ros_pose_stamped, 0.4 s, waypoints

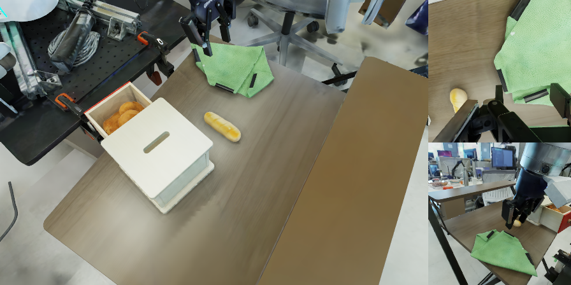R 486 197 100, 28 -1 -96, 2 100 -1, 57. Camera 803 -166 558, -30 34 -89, 75 67 0
pose: {position: {x: 0.4865, y: 0.1974, z: 0.0998}, orientation: {x: 0.009, y: 0.990, z: -0.005, w: 0.142}}
gripper: {position: 0.0571}

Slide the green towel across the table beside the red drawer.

pose: {position: {x: 0.4998, y: 0.2358, z: 0.0656}, orientation: {x: 0.001, y: 0.995, z: 0.000, w: 0.101}}
gripper: {position: 0.0562}
